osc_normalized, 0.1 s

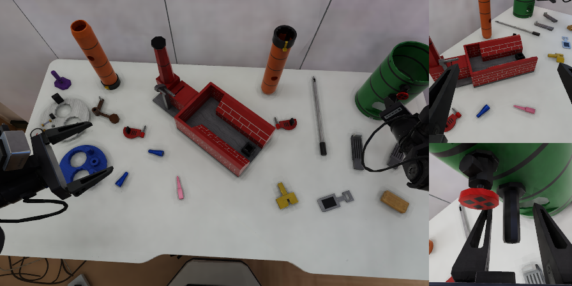R 524 -429 117, 89 -12 -43, -36 -79 -51, 41. L 320 230 276, 55 -82 -14, -83 -56 1, 98. Camera 146 11 729, 39 1 -92, 4 -100 0

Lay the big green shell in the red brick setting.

[0.002, 0.003, 0.003, 0.000, -0.002, -0.006, 1.00, 0.000, 0.000, 0.000, 0.000, 0.000, 0.000, -1.00]
